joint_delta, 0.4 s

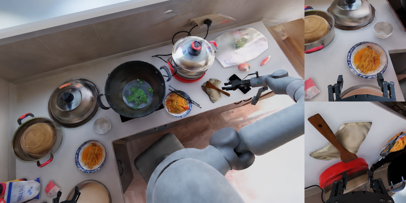R joints 13 120 -86 -80 -74 11 -68, 187 -582 114, 55 43 -72, -24 90 36, 43. L joints 60 35 -78 -125 -41 43 -62, 257 425 205, 74 -32 -58, -38 -92 2, 70. Camera 176 13 931, 25 -19 -95, -61 -79 0

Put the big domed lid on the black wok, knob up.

R491516552502498301481501
